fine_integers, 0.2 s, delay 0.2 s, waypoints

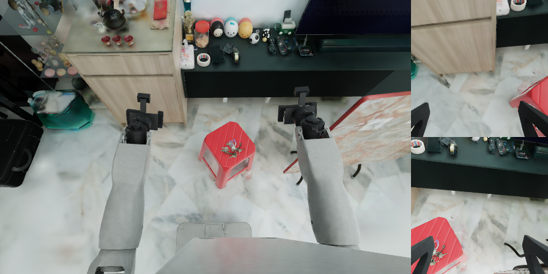R 601 -293 589, 79 -9 -60, 0 -99 15, 89. L 588 296 564, 77 8 -63, -2 -99 -15, 89. Base. Camera 159 62 1291, 40 0 -91, 0 -100 0
60099,-29326,58899,26986,995,13330,8931,58777,29561,56431,-27296,1245,-12786,8898,0,0,0

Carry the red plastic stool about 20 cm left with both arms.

60099,-29326,58899,26986,995,13330,8919,58776,29560,56431,-27296,1245,-12786,8898,1960,221,0
